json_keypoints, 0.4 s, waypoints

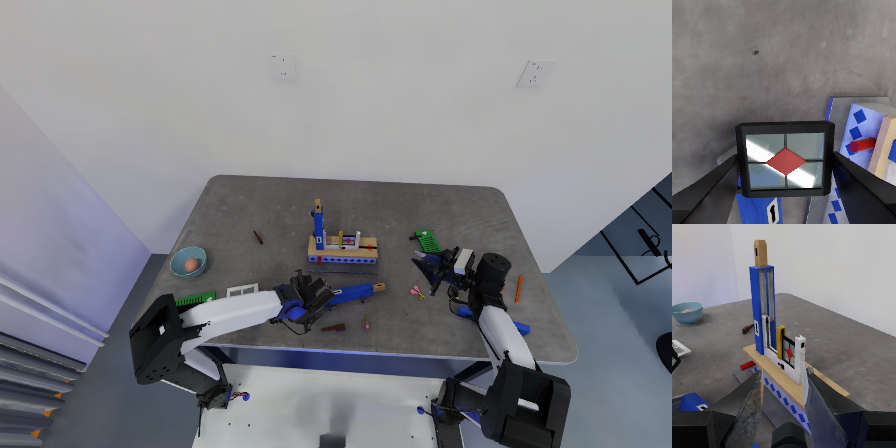R 324 -214 242, 54 83 -13, 84 -55 -4, 24. L 260 98 99, 56 6 -83, 81 18 56, 57. Camera -105 -5 890, 64 3 -77, 5 -100 1
{"right": {"points": [259.3, -314.2, 258.1, 305.6, -202.3, 243.2, 342.1, -226.2, 241.6]}, "left": {"points": [192.9, 90.6, 198.4, 291.0, 105.4, 120.5, 228.3, 91.1, 77.4]}}

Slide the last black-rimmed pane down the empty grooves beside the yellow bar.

{"right": {"points": [259.3, -314.1, 258.1, 305.6, -202.3, 242.9, 342.2, -226.1, 241.3]}, "left": {"points": [223.7, 52.0, 212.9, 339.8, 61.2, 178.9, 324.5, 58.2, 145.7]}}
